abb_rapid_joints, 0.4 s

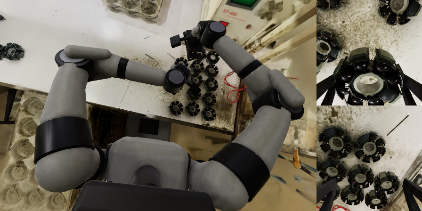R joints -69 40 -66 -93 -9 28 -79, 544 -137 155, 0 -1 -100, 97 26 0, 89. L joints -66 17 -78 -121 -22 62 -84, 364 -89 138, -1 0 -100, -85 53 1, 83. Torso joints 589. Base. Camera 152 16 742, 15 -6 -99, 13 -99 8
T_ROB_R: MoveAbsJ [-69.3,40.3,-65.6,-93.4,-8.9,27.7,-79.2], vmax, fine, tool0;
T_ROB_R: g_MoveTo 89.0;
T_ROB_L: MoveAbsJ [-65.8,17.4,-78.1,-120.8,-22.0,62.3,-83.7], vmax, fine, tool0;
T_ROB_L: g_MoveTo 82.8;
Set_torso [589.2];
Set_base [0.0,0.0,0.0];

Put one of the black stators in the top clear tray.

T_ROB_R: MoveAbsJ [-69.6,40.3,-66.2,-92.0,-8.9,18.5,-78.7], vmax, fine, tool0;
T_ROB_L: MoveAbsJ [-65.6,37.4,-74.0,-128.2,-17.6,62.5,-80.3], vmax, fine, tool0;
T_ROB_L: g_MoveTo 41.8;
